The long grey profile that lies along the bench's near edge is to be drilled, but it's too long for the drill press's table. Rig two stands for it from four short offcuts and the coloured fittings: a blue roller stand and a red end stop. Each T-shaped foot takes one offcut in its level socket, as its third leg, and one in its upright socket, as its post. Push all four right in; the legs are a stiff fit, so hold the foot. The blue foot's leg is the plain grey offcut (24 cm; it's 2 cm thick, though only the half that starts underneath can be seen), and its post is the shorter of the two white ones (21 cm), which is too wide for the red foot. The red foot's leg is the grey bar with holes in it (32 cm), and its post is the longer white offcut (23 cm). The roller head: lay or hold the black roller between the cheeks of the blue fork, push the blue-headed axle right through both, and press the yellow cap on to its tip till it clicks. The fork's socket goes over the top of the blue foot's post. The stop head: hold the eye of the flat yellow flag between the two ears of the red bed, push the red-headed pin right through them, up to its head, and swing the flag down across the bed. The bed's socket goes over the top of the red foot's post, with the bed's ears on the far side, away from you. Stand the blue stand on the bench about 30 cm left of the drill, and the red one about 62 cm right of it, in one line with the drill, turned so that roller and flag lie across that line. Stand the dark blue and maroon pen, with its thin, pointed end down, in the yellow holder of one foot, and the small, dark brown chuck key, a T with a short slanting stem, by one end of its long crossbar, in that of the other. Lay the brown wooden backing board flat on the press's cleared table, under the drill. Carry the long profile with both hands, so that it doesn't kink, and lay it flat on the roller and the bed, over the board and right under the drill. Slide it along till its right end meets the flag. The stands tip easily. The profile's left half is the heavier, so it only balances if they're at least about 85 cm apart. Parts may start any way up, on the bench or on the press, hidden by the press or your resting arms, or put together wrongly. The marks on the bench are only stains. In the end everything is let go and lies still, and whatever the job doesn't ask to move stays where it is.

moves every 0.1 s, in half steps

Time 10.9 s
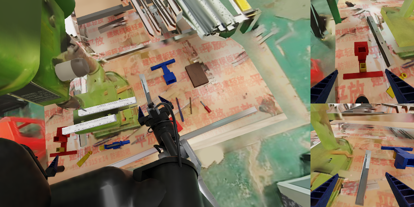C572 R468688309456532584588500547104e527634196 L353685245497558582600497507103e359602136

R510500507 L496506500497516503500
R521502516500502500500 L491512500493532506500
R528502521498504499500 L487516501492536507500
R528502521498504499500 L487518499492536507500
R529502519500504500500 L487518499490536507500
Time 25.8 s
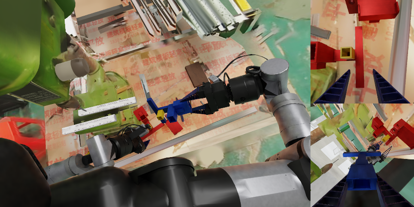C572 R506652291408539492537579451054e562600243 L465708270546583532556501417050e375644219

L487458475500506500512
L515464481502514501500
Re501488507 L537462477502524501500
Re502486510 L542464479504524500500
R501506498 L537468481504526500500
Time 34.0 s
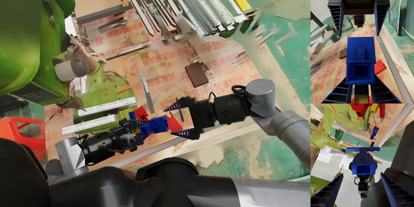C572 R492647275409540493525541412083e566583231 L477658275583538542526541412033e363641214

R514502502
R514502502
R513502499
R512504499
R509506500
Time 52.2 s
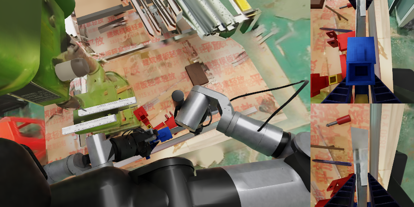C572 R517691280511599503537499407028e562600243 L480694265563574526538500407033e377643222

R495500498 L517490506
R493500497 L517488506
R491500496 L500500500500500500490
R489500495 L500500500
R489500495
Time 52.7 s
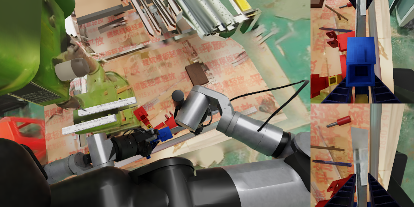C572 R517691280511599503537499407028e562600243 L480694266562574526538500407033e377643222

R492500494 L504498500
R494500495 L504498500
R493500497 L504496500
R493500497 L504496502
R493500497 L504496502
R493500497 L496496498
R493500497 L487496494
R495500498499500502523 L491496496
R500500500500500500523
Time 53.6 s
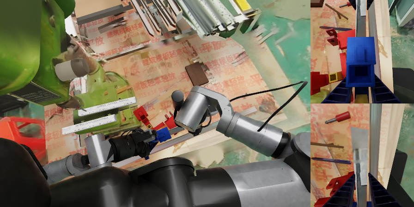C572 R515691279510600503537499407030e562600242 L478694265563574526538500407033e376643222

R504500502501500498519
R505500502
R505500502
R505500502
R507500503
R507498503
R507496503
R507496503 L472496490499502502490
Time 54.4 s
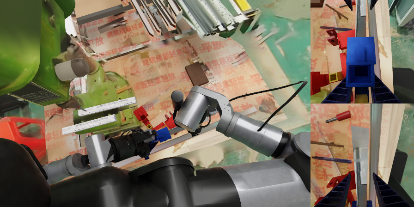C572 R515691279509600503537499407049e562600243 L477694264563574525537500407033e375642221

R508496501 L444494479
R506496501 L432494476498502504490
R505498502 L464494484
R507498503 L463492485
R507498503 L445490480499502502490
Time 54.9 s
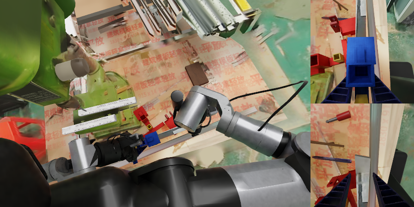C572 R515690279509600503537499407049e562599243 L466692260562575524536500407033e364640218

R507498503 L432494476
R507498503 L465492486
R507498503 L462494483499502502490
R504498500 L446490478499504502490
R504496500 L431492478500502504490e450474460
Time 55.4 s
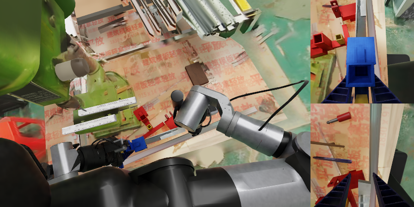C572 R515690279510599503537499407049e562599243 L449691254560577522534500406033e350633211

R504498502 L462494487e474488471
R505498502 L463496485
R505498502 L445494482497498501490
R504498502 L428496479
R504498502 L461494489
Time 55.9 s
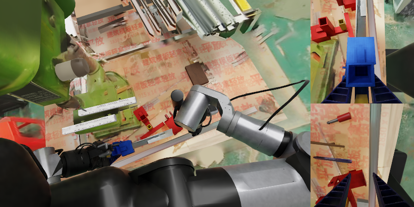C572 R515689279510599503537499407049e563599243 L436689250559578521535499406033e340625203

R504498502 L458498490496494498490e475478463
R504498502 L444498488495490496490e466464448
R504496502 L425504486495488498490
R505498502 L458502492497494497490
R505498502 L456504496497490497490
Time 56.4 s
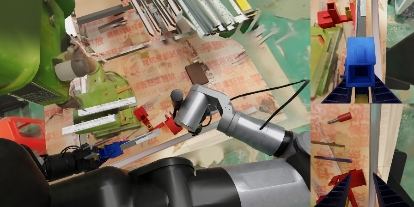C572 R515689279510599503537499407049e563598243 L424689247560576523541494409033e332615194

R504498500 L441504495494482493490
R504498500 L421512495494478495490
R504496502 L426512500493474490490
R505496502 L424516503492470490490e488454464
R505496502 L442516502494480495490e494474473
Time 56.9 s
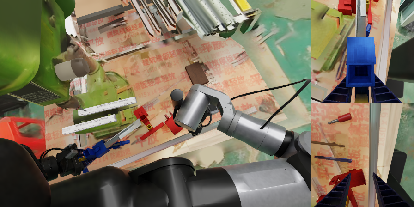C572 R515688279510599503537499407049e563598243 L407690247561573531558485420033e327603185

R504498502 L446514504493478492490
R504496502 L439514510491468487490
R504496502 L424524508490464489490
R504496502 L430524504491466487490
R504496502 L429524507490466489490
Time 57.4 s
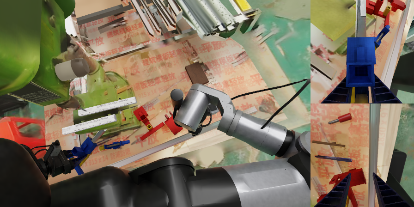C572 R515687279510599503537499407049e563597243 L393693249560567543575471440033e327598180

R504496502 L427522511491464491490
R504496502 L431520513492462494490
R504494500 L432520511491462496490
R506494501 L432518515494462499490
R505496502 L431518517494462504490
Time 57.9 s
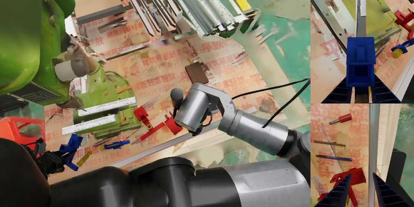C572 R515686279510599503537499407049e563596243 L376698254546568557589465471033e328598174

R504496502 L434518514493464510490
R504496502 L440516517494470513490
R504498502 L469506510498486510490
R504498502 L474506510497486512490
R504498502 L469508510496482514490
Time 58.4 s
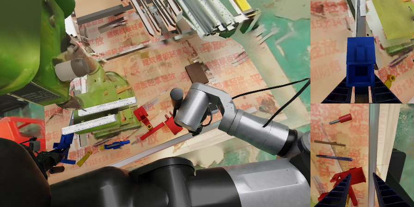C572 R515685279510599503537499407049e563596243 L364701257524574563596473495033e325592185

R505496502 L468506512498484514490
R505496502 L483502508499492508490
R504498502 L486502507499494506490
L483502510499492508490
L483502510499492508490
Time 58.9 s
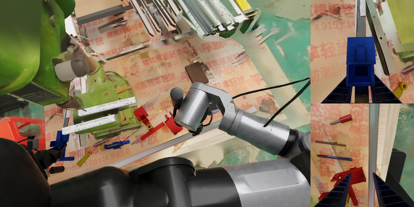C572 R515685279510599503537499407049e563596243 L359702259512577563598481505033e324591189

R504500502 L490500508499494506490
R504498502 L489502506500494504490
L489502506500496504490
L487502505499496506490
L487500505499496506490
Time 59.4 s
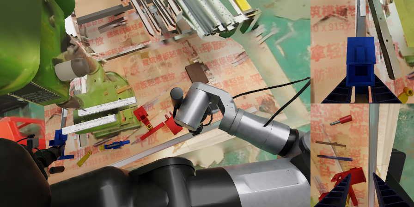C572 R515684279510599503537499407049e563595243 L356703260505577563598485510033e324592191

L493500506
L496500505
L495500502
L493500501
L495500502
L495500502
L493500501
L493500501
L495500502
R500498500 L469504510501488513490
L451506517499478522490
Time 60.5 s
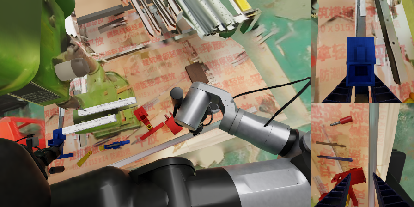C572 R515684279510599503537499407049e563595243 L352703262496578563598491518033e325594193

R498498499 L464502517499482517490
R498496499 L479512513500490511490
L483520510499492508490
L479522508499492508490
R500498500 L481514509501496507490
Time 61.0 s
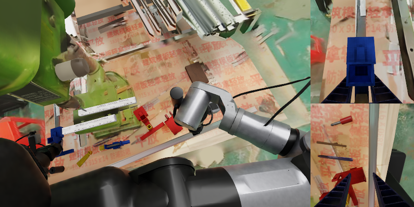C572 R515684279510599503537499407049e563595244 L348707264484578561596499527033e326600197

L487512505
L490512502
R499498497 L491512500
L493510501
L493510501
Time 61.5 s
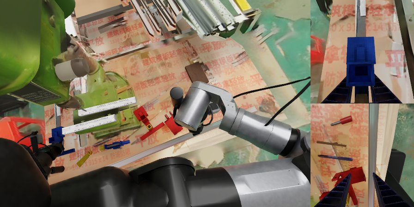C572 R515683279510599503537499407049e563595243 L348710264483577561596500527033e327602197

L493510501
L491510500
L491506500
L493502501
L491502500
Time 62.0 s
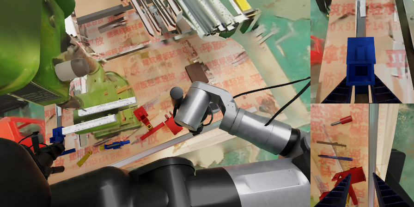C572 R515683279510599503537499407049e563595243 L348711264483577561596500527033e327603197

L492502499
L492502499
L491502500
L491502500
L492502499
L492502499
L492502499
L492502499
L494502499
L492502499
L492502499
L492502499
L492502499
L492502499
L494502499
L494502499
L494502499
R480506504500484500511 L496504498
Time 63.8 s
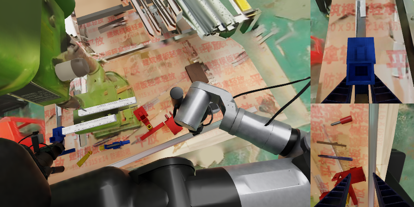C572 R515683279510599503537499407049e563595243 L347711265483577561596500527033e327603197

R462514511501466498511 L496506498
R452518514501460498506 L495506498499498502531
R451520511501462498500 L497506497497498501531
R452518509501462498500 L503484479498500499526
R450518508501462498500 L511460466500500500507
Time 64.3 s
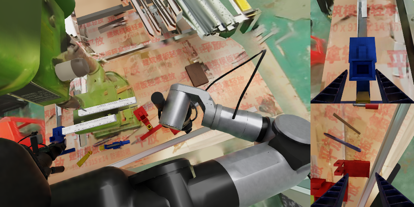C572 R503688282510599508568499427060e557605254 L347709263481577561596501528062e327602197

R450518508503462499500 L515452456
R449516506504460500500 L521450457498502499500
R451514502505462498500 L519452471493502506500
R450514499507462499500 L520456485488500512500
R447514496507462499500e470520528 L524458515488500517500
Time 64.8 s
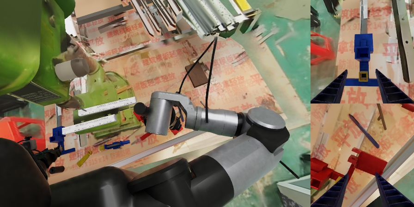C572 R490691283508598516589500455060e549614260 L349697256475579556595510529062e325596195

R448512494507462499500e470516528 L524462529485498519500
R450512495509460500500 L527466547483498519500
R449512492509462500500 L526470555484500517500e524540574
R451510491509464500500 L524484568487498509500e526534569
R454510495509466500500 L521500571487496501500
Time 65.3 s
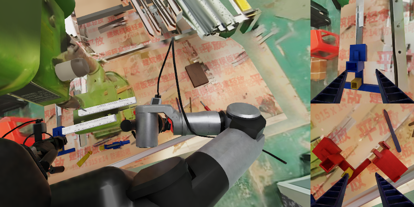C572 R478694282501597526599502488060e541620265 L355692267463583542592527527062e330603212

R469508495505476498500 L513502559491496500500
R473508497507476499500e483500519 L511504558491496496500
R470508499511472500500e486498518 L517512560486496492500
R475508497506476501500 L511504558492496494500
R477508498508474501500 L515508555490496489500
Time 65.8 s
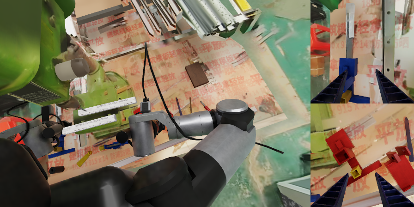C572 R471696282495594532599502510060e538621268 L359694281467589531593525528062e336605225

R474508504514470502500 L519514561485496485500
R484506497508480501500 L510504551492496490500e521510527
R486506498507478503500 L511506540490496489500e521512522
R485506504514472504500 L517514536486496483500
R492508499510480502500 L512506536492498488500
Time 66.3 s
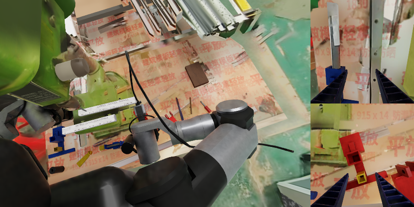C572 R467697283485590540595502532060e539620267 L364697293478595520595516528062e342607232

R496508498507480503500 L508504530492498488500
R497506503511478505500 L515508524489498484500
R498506499510480502500 L510504526493496486500
R497506497504488500500 L506502516495498491500
R497504501505490502500 L505502513494500493500
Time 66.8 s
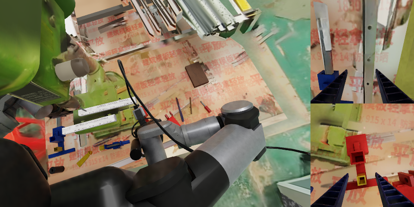C572 R466698283477587544589501545060e542618265 L366698297487598513596508528062e345608236

R497504503507488503500 L509502513495500491500
R501506498504488500500 L507500514497498492500
R498504499504490502500 L506502511496500494500
R499504502504492502500 L506502511496500494500
R500506500504492500500 L506500511498500495500
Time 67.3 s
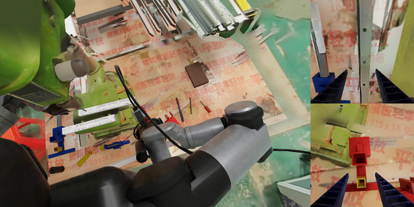C572 R465699284471584546585500553060e545616265 L368699300494599508596503528062e348608239

R500504500506490501500 L506500511498500495500
R501504498502494501500 L507500508
L502500505
hold
hold
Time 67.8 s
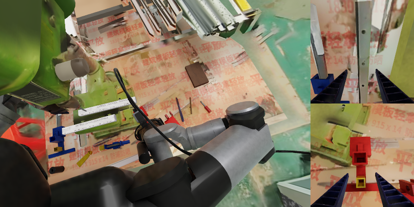C572 R465700284469583546583500556060e545616264 L368700301496600507596502529062e350609240

L504498502
L504498502
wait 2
R489516510 L505518502499502497500
R480534520 L509538504498502495500
R481538522 L504544500
R486534522 L498542495
R487532520 L497538497
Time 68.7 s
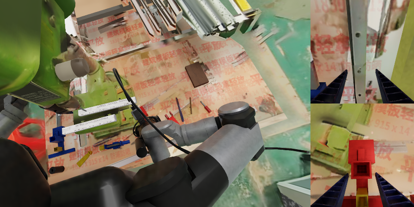C572 R461707289469583546582500557060e541620265 L370707302499600507596499527062e354612242

R487532518 L495538498
R492522512 L495526496
R498510505 L495516496
R497504501500500500460 L497508497500502500460
R498502499500500500460 L497504497500502500460
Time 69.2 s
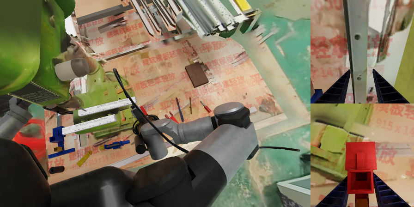C572 R460711291469583546583499556047e539622266 L370711303499600507596499527050e356614242

R498500499500498500460 L498504495499500502460
R500500500500500500469 L500504496497500501470
R500500500500500500469 L497504497498500499470
R500500500500500500469 L499502497500500500470
R499480497501498503490 L497472492503496499490
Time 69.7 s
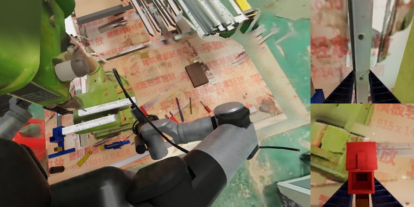C572 R460711291469583546582499557031e539622266 L370711303499600507596499527030e356614242

R499458493 L497442488504494495490
R492454488504492506490 L494448475512488488490
R487458485507486510490e527484484 L496468461518482480490
R489470475508484512490e531484475 L493482447519480478490
R488476468509482515490 L496480450519478478490
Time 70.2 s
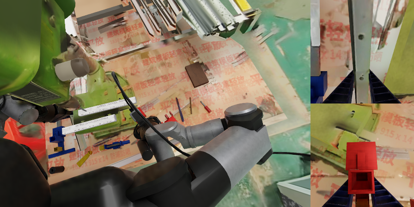C572 R459702287458578546576502565031e545616263 L367700295511597522589481541030e338609224

R490482465507480514490 L495480452519478478490
R490484463507480514490 L493482451521478479490e460494394
R487484466507480514490 L492482448521478479490e467490393
R488484464505480513490 L492482448520478476490
R487484466508478512490 L491480452519478478490
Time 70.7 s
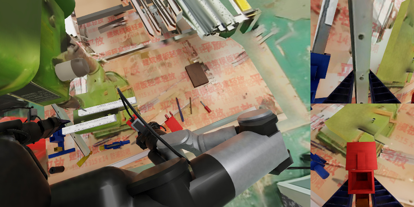C572 R456698279443570542563505577031e552612258 L365695285522588542575457551030e328606200

R487484466506478511490 L492480450519478478490
R486484463505478509490 L492482448518476480490
R481484465506476507490 L490484445516474479490
R476484465502476505490 L490486443512470483490
R474482466503476503490 L485490441505466489490
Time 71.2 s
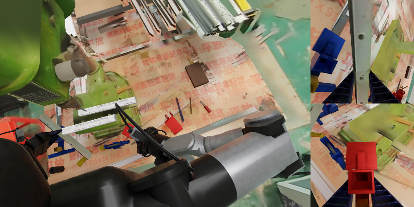C572 R452695269430564530543505590031e554608257 L361690271523575562549436559030e327597178

R471480467502474501490 L492494444498466495490
R467482466500474500490 L491498448492464499490
R465480471501474498490e484496530 L489496447486466498490
R462480468499474497490 L489496447481468498490
R459480469499476497490 L488496449477472498490
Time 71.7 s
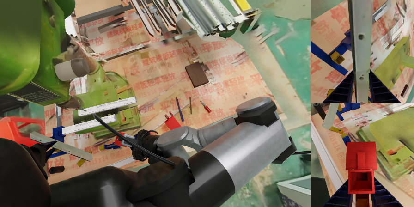C572 R445692260427567513521504598031e549607265 L358689257505582556526444579030e334601162

R459482469500476496490 L491496448473474497490
R457484470501474494490 L487496450472476498490e499496497
R455484469501474494490 L489498451472478498490e498498504
R452484470501476494490 L489498451472476498490
R450486469500476491490 L486496452472476498490
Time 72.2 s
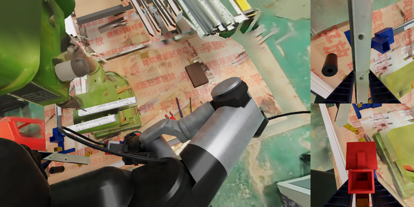C572 R435690252432573497500504600031e535608279 L354689243496595532504468595030e334600162

R442490468502476490490 L487496455472478498490
R435492469504476491490 L486498454472478498490
R439496470504480491490 L487498457477480498490
R448496479504484491490 L486500463478482499490
R457496483503486493490 L489498471482484501490
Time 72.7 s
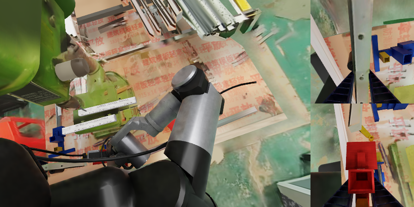C572 R422690245441580487483504598031e512610290 L351689231494599509485490598030e331598166

R472494494503492499490e468506503 L493498486491492500490
R476496496503496499490e478510501 L495500487492494499490
R477500492500496496490 L494500484491492500490
R472494490501494498490 L491500485491492500490
R476494494502494501490 L496502485492494499490
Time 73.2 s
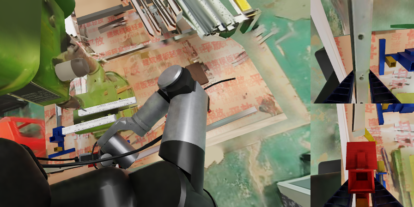C572 R417690243445582485478503597031e503610291 L350689228495600501479498598030e330598168

R481496494500496500490 L494500489493496501490
R485496495500498500490 L498500490496496500490
R485494495502496501490 L497500492496496500490
R485496495 L495500491
R485496495501498498490 L495500491496496500490
